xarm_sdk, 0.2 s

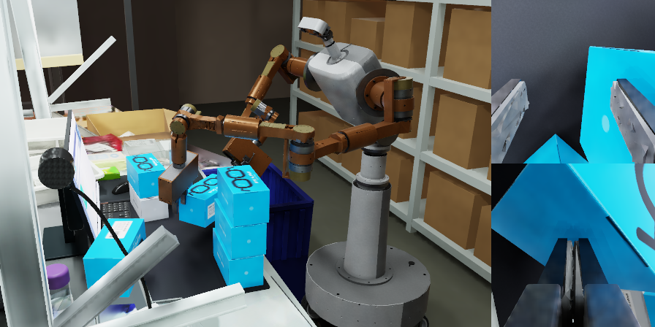R 484 160 637, 70 35 -62, 70 -22 67, 0. L 692 296 636, -3 -29 -96, -68 -69 23, 39. Camera 979 1677 1279, -32 -88 -34, -94 34 0
right.set_servo_cartesian([484.2, 160.0, 637.5, 132.5, -23.9, 96.3])
right.set_gripper_position(0)
left.set_servo_cartesian([692.2, 295.9, 635.8, 166.7, -10.2, -42.1])
left.set_gripper_position(396)

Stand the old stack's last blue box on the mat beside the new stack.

right.set_servo_cartesian([479.5, 167.2, 628.2, 132.6, -23.9, 95.3])
right.set_gripper_position(5)
left.set_servo_cartesian([689.7, 291.3, 626.7, 166.0, -10.2, -44.9])
left.set_gripper_position(406)
